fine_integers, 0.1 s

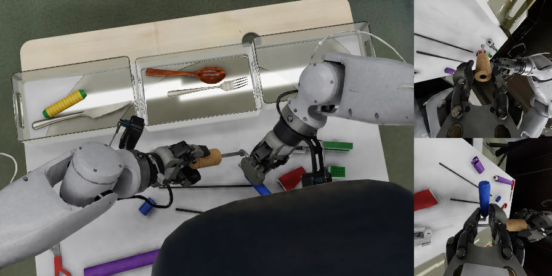R 254 -71 115, -54 59 -61, -8 68 73, 18. L 299 33 160, 10 -70 -71, 56 -54 62, 36. Camera 187 34 1117, 16 -2 -99, -15 -99 0
25373,-7087,11477,3973,-24171,-10158,1779,29873,3284,16048,22384,7482,-1740,3642

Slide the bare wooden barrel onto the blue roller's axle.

25386,-7089,11472,3975,-24165,-10147,0,30015,1567,14388,22378,7480,-1753,0
